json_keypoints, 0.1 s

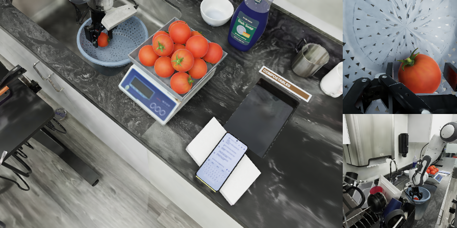R 514 -118 -118, -17 1 -99, -99 0 17, 73. Camera 135 -717 672, 35 22 -91, 63 -78 6
{"arm": {"points": [535.0, -118.4, 0.4, 560.3, -117.9, -125.8, 468.4, -117.4, -109.8]}}

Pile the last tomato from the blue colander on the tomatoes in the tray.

{"arm": {"points": [534.5, -119.4, 1.2, 557.7, -118.6, -124.7, 470.0, -118.3, -109.3]}}
